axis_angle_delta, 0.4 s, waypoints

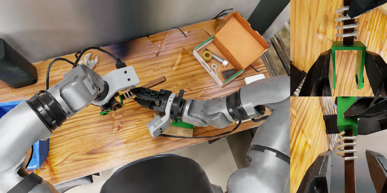R 285 -15 103, 57 79 -20, 20 10 97, 43. L 288 39 106, 3 -28 -96, -99 -15 1, 38. Camera 87 15 698, 30 -8 -95, -27 -96 0

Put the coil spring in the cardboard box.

right position: 1.2 1.4 -0.4; rotation: 0.32 0.13 -0.94 0.4; gripper: 4.4
left position: 0.0 0.0 0.0; rotation: -0.22 0.16 0.96 0.1; gripper: 0.0
